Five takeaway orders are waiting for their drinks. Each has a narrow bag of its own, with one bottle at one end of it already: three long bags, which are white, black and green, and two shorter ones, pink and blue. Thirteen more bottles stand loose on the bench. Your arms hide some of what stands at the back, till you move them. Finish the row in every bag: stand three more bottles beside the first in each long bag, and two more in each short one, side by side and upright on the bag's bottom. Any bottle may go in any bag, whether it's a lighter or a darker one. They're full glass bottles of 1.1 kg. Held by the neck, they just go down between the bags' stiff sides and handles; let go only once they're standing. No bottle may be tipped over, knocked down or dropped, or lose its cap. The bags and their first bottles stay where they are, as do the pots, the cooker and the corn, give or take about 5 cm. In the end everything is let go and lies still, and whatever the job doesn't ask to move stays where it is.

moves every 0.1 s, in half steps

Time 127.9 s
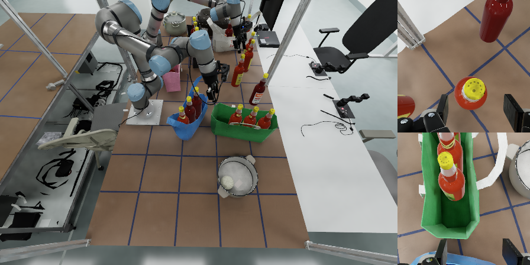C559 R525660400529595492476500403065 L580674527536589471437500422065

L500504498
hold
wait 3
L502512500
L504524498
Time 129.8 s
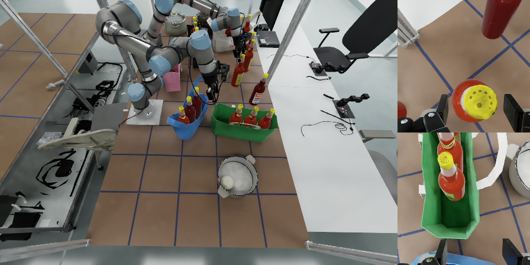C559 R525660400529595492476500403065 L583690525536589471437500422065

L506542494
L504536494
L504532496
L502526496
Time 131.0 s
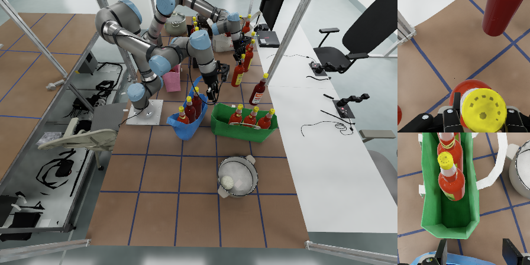C559 R525660400529595492476500403065 L584696524536589471437500422037

L500500500500500500462
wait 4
L492486502
L484474502
L462450507
L440428512
L410404516
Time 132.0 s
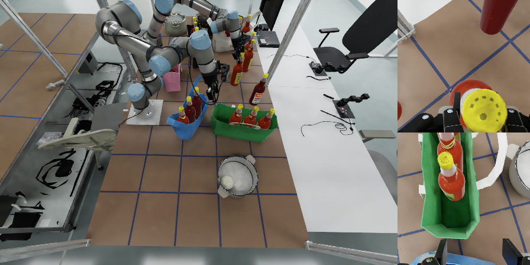C559 R525660400529595492476500403065 L580692525535589471437500422037

L387390521
L367380523
L393404521
L385404521
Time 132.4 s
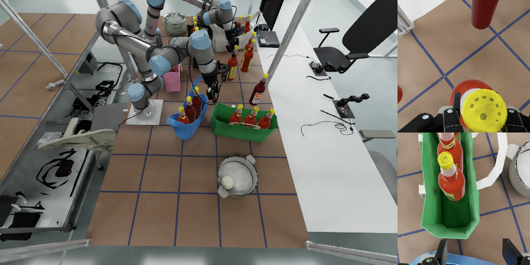C559 R525660400529595492476500403065 L566680527535589471437500422037

L379402523
L365394526
L391414521
L385410523
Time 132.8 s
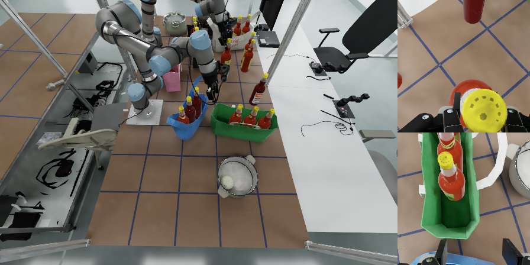C559 R525660400529595492476500403065 L552669530535589471437500422037

L379408523500502498490
L365400526
L351392528
L383414523
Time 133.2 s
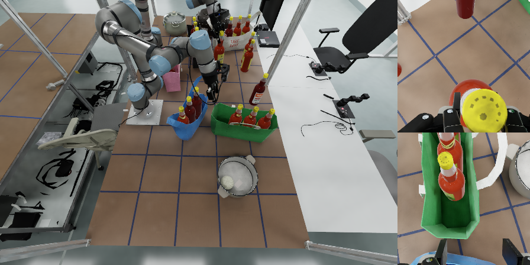C559 R525660400529595492476500403065 L537658532535589471437500422037

L379412523
L375410525
L361402526
L349394528498502500490
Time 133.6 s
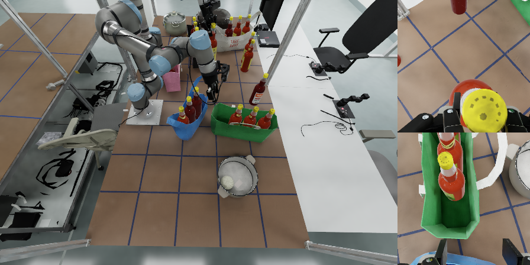C559 R525660400529595492476500403065 L522648535535589471437500423037

L381416523
L377416523
L373414523
L373414523
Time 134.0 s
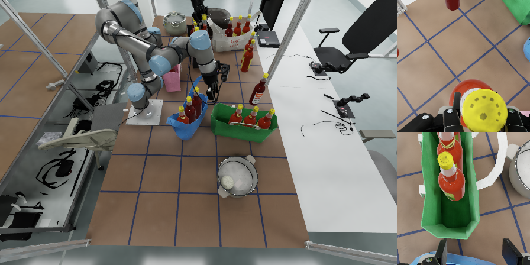C559 R525660400529595492476500403065 L507637538535589470436499423037

L375414523
L395428521
L412438518
L440454514
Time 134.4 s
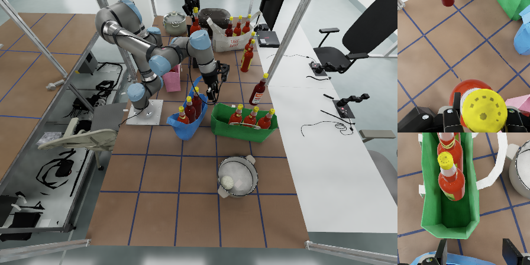C559 R525660400529595492476500403065 L494629540534589470436499423037

L462470509
L480480505
L490486502
L496490502
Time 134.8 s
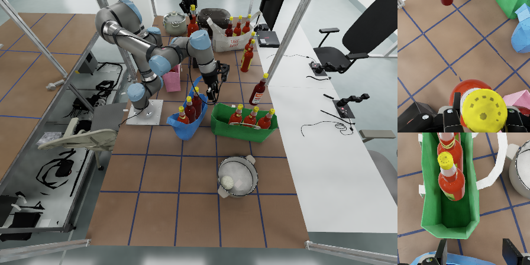C559 R525660400529595492476500403065 L490627541534589470436499423037

L498492500
L498492500
L500494500
hold
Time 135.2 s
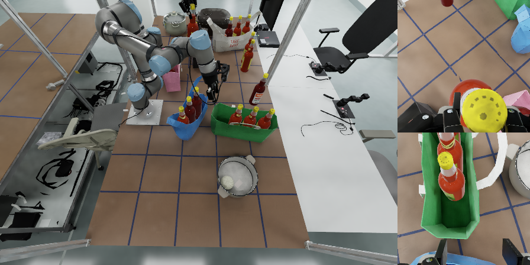C559 R525660400529595492476500403065 L490626541535589470436499423037

hold
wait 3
L486506496502506500490
L450514489502520500490
L397528479504542502490
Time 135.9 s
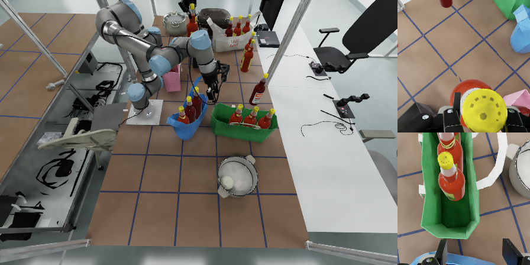C559 R525660400529595492476500403065 L488626541535589470434500425037

L339546470504564502490
L291562467502582502490
L263570468500592502490
L259574474498594502490
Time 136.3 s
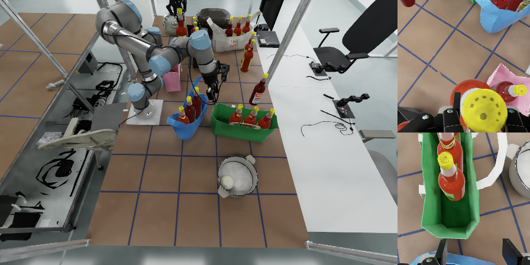C559 R525660400529595492476500403065 L466632537524589462414500448037

L279570482498586500490
L326558489498568500490
L382540495498546500490
L428526498498528500490
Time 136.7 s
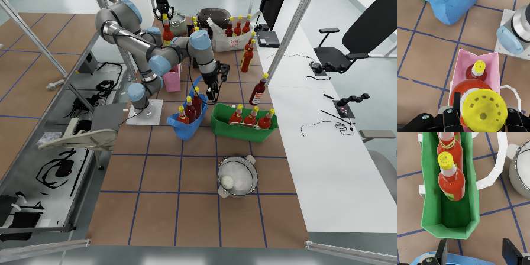C559 R525660400529595492476500403065 L444638535511589456403500476037

L462516499498514502490
L480510499500508502490
L490508500
L494506500
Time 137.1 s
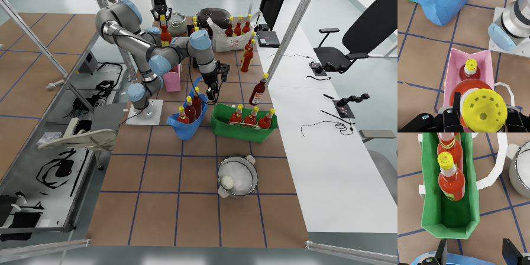C559 R525660400529595492476500403065 L441639535509589455402500480037

L496506500
L498504500
hold
hold
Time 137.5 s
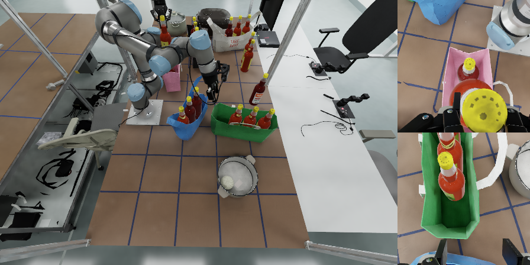C559 R525660400529595492476500403065 L441640535508589455402499481037

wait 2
L502510500
L502522502
L502534502
L500540502
L500544502
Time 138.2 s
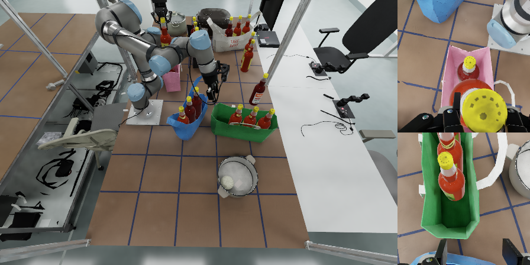C559 R525660400529595492476500403065 L441644535508589455402499481037

L500546502
L500548502
L500548500
L502548500
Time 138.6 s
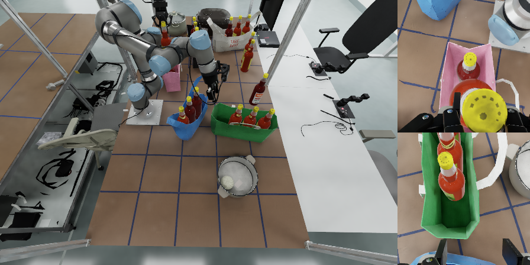C559 R525660400529595492476500403065 L440649535508589455402499481037

L502548500
L502548500
L500548500
L500548500
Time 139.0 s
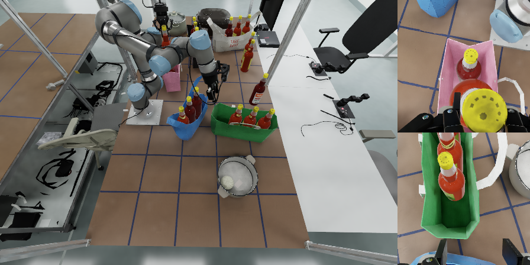C559 R525660400529595492476500403065 L441655535508589455402499481037

L500548500
L500548500
L500550500
L500550500
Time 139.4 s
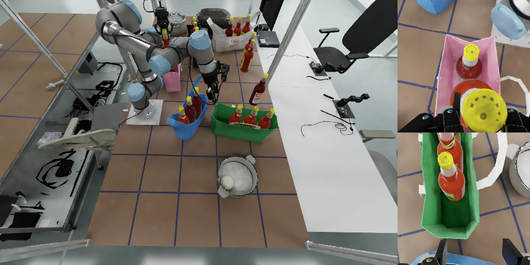C559 R525660400529595492476500403065 L440661535508589455402499481037

L502550500
L502548500
L502548500
L502548500
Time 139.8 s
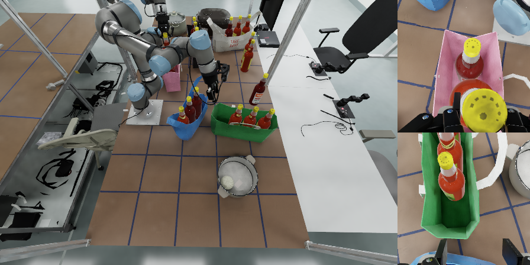C559 R525660400529595492476500403065 L441667535508589455402499481037

L500548500
L500548500
L500548500
L500548500
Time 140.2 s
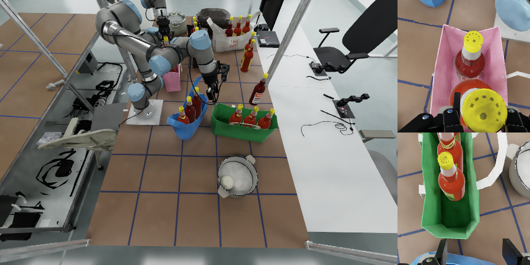C559 R525660400529595492476500403065 L440673535508589455402499481037

L500548500
L502550500
L502550500
L502548500
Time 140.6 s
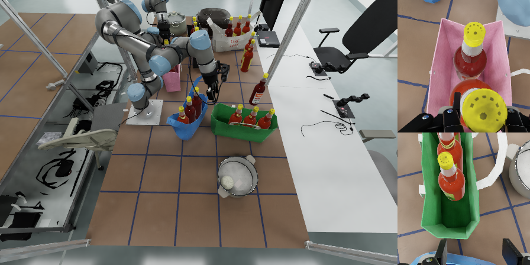C559 R525660400529595492476500403065 L440679535508589455402499481037

L502546500
L502542500
L500538500
L500536500
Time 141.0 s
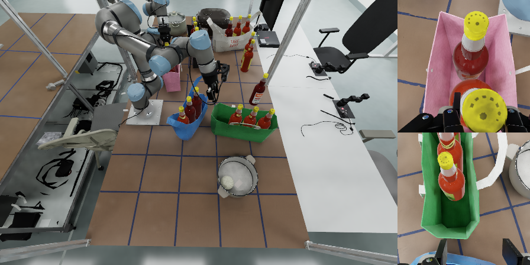C559 R525660400529595492476500403065 L440684535508589455402499481037

L500532500
L502530500
L502526500
L502524500
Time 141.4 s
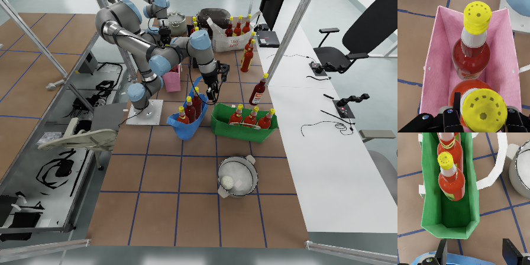C559 R525660400529595492476500403065 L440688535508589455402499481037

L502520500
L502518500
L500516500
L500516500
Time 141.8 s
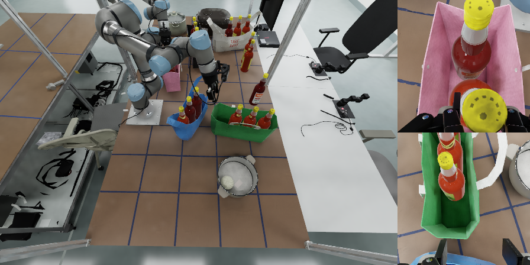C559 R525660400529595492476500403065 L440691536508589455402499481037

L500514500
L502512500
L502512500
L502510500
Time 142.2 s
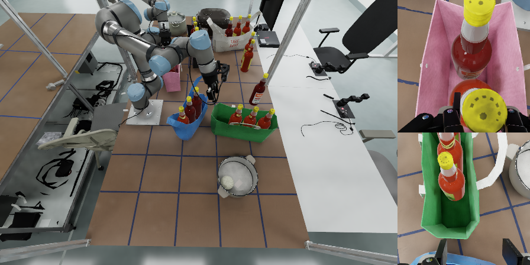C559 R525660400529595492476500403065 L440692536508589455402499481037

L502510500
L502506500
L502506500
L500506500
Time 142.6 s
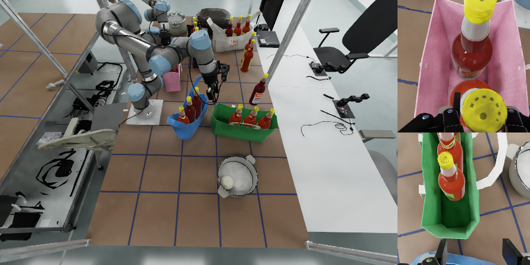C559 R525660400529595492476500403065 L440693536508589455402499481037

L500506500
L500506500
L502506498
L502506498
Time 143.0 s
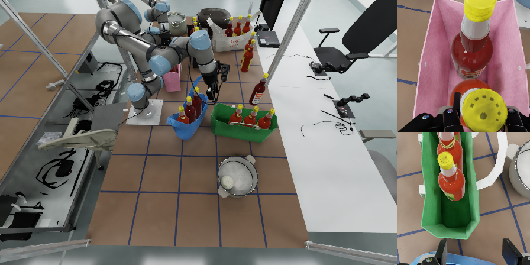C559 R525660400529595492476500403065 L440694536508589455402499481037

L502504498
L500504500
L500504500
L500504500
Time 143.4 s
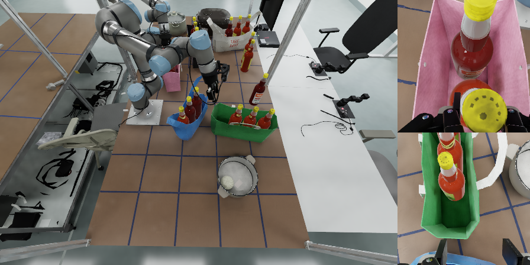C559 R525660400529595492476500403065 L440695535508589455402499481037

L500504500
L502504500
hold
hold
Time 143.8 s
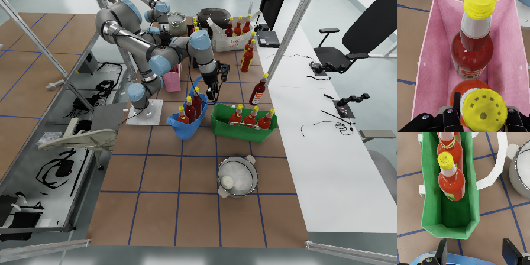C559 R525660400529595492476500403065 L440695535508589455402499481037

hold
hold
L500500500500500500528
L500500500500500500528
L500498500500500500528
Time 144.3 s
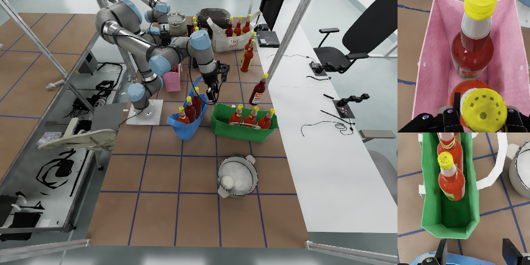C559 R525660400529595492476500403065 L441695535508589455402500481037

L500496500500500500528
L500486502500500500528
L498476504500500500512
L498452506
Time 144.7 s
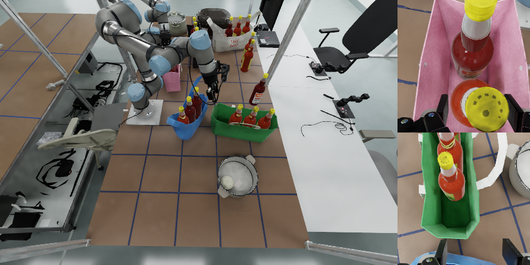C559 R525660400529595492476500403065 L441694536508589455402500481065

L498434508
L502410514
L508392518
L521396523
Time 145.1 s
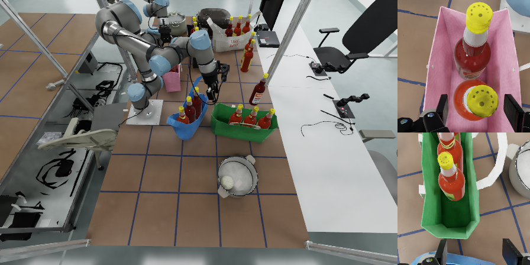C559 R525660400529595492476500403065 L441685537509589455402500481066

L531404527
L535424525
L535442523
L524462515
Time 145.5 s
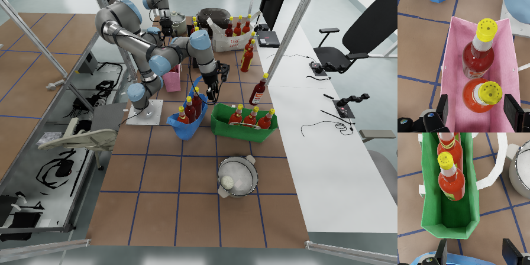C559 R525660400529595492476500403065 L445675540509589455402500481066

L516476510
L508486506
L504494502
hold
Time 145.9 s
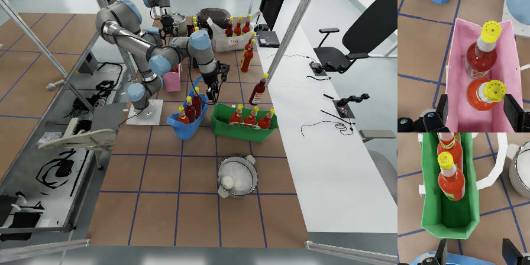C559 R525660400529595492476500403065 L447673541509589455402500481066

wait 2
L508494500500498500500
L536480499500492500500
L578462496502484502500
L632440495504472502500
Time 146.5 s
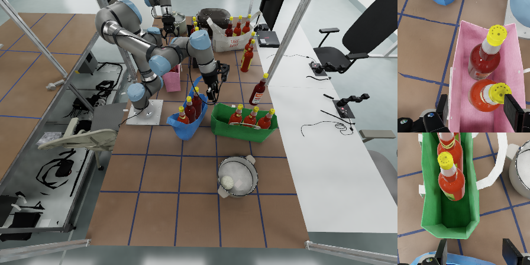C559 R525660400529595492476500403065 L451671541509589455402499478066

L692424495506462504500
L750412500506450504500
L710430501506460504500
L750432508506452504500
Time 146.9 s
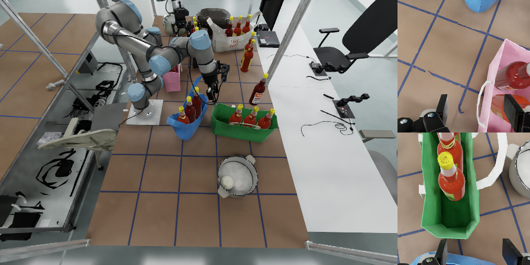C559 R525660400529595492476500403065 L475661540515590459408498462066

L789440519506446504500
L739456518504456502500
L783464531506448504500
L711478527504460502500
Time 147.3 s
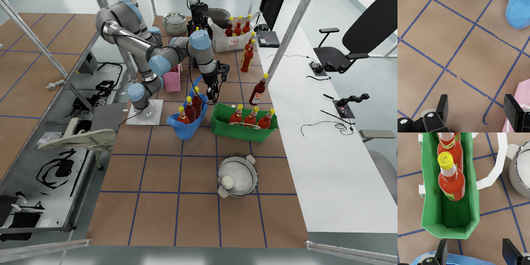C559 R525660400529595492476500403065 L506655542521591465417498444066

L761488541504452502500
L699496535502464502500
L753508553504454502500
L794528574504444502500
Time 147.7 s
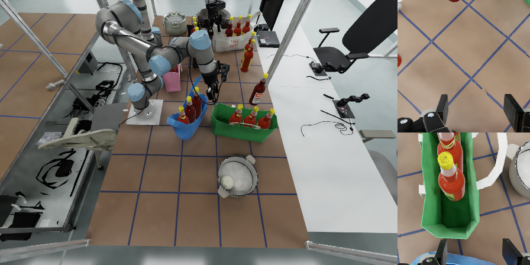C559 R525660400529595492476500403065 L534654547526592471428498431066

L744528566504454502500
L772546583502448500500
L698540565502462500500
L720556582502456500500
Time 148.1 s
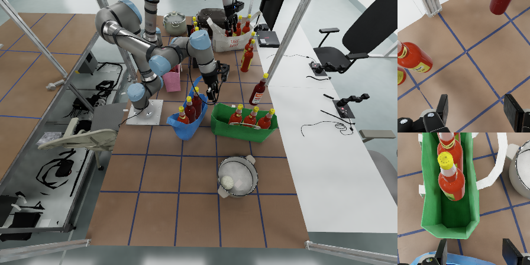C559 R525660400529595492476500403065 L565658555531593478443499418066

L731572596502452500500
L684562581502460500500
L686572589502460498500
L670576590502462498500
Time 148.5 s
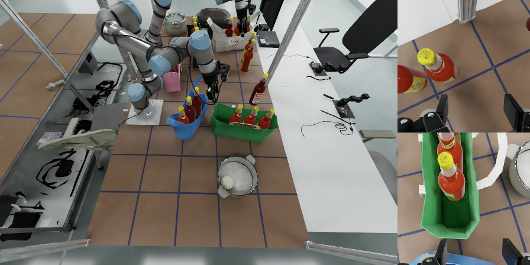C559 R525660400529595492476500403065 L589666565534593484459499409066

L652574584500466498500
L622562571500472498500
L581544550500480500500
L549528531500488500500
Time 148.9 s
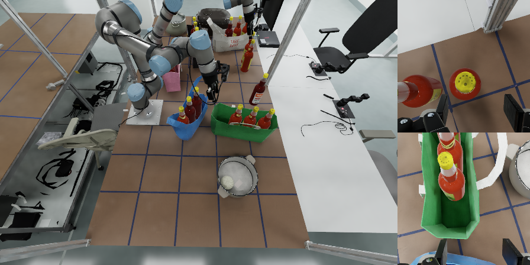C559 R525660400529595492476500403065 L604673574536592488470500405066

L524514515500494500500
L512508508
L504504504
hold
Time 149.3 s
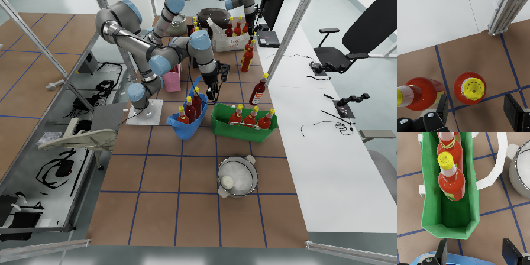C559 R525660400529595492476500403065 L606674575536593489472500404066

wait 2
R514498504
R550492511500494498500
R607484529500488498500
R673480554500480496500
R736482590498474496500
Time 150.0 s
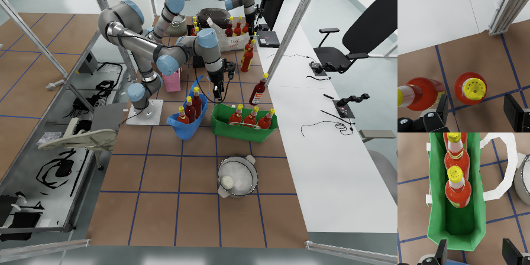C559 R536659403530595494480500402065 L606675576536592489472500404066

R702488581498478496500
R737502620498474494500
R762520663500470494500
R714522641500474496500
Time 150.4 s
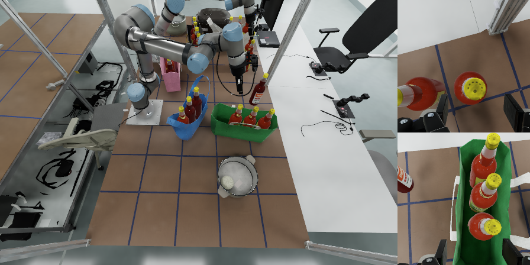C559 R564658416533594497491500400065 L606675576536593489472500404066

R735540688500472494500
R670534646500478496500
R685552691500476496500
R636542649500482496500
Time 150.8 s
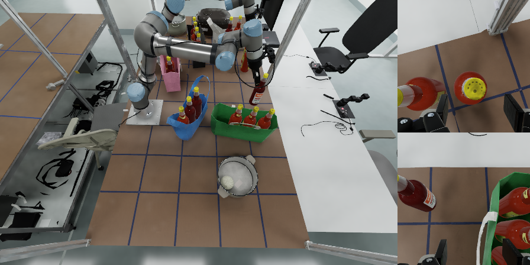C559 R588663436535594500501500400065 L606675576536593489472500404066

R649558688500478496500
R646570712500478496500
R613558673500482496500
R601560673502482496500
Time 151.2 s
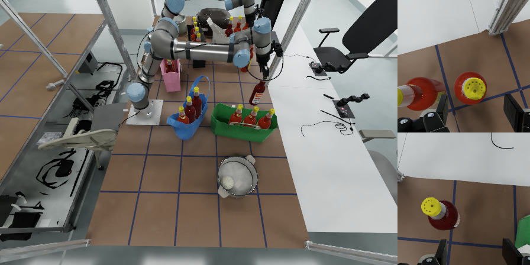C559 R605669458536593503510500400065 L606675576536593489472500404066

R574550638502486496500
R549536597502490498500
R530524563
R517514534
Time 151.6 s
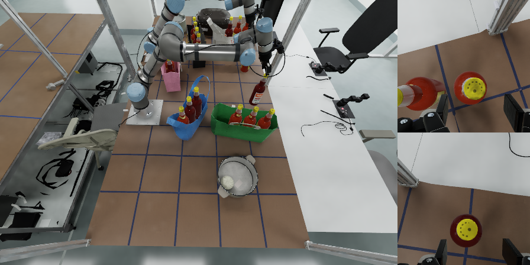C559 R611674471537593505514500401065 L606675576536593489472500404066

R508508518
R504504508
R502504504
hold
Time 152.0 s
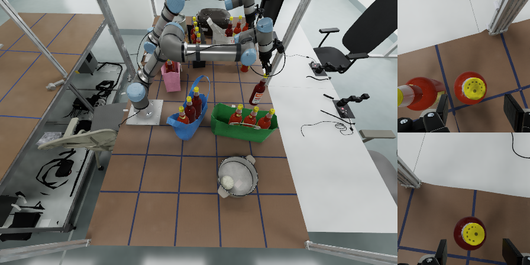C559 R612675473537593506515500401065 L606675576536593489472500404066

hold
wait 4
R502510498 L502512498
R504522498 L506524498
R506532500 L508536498
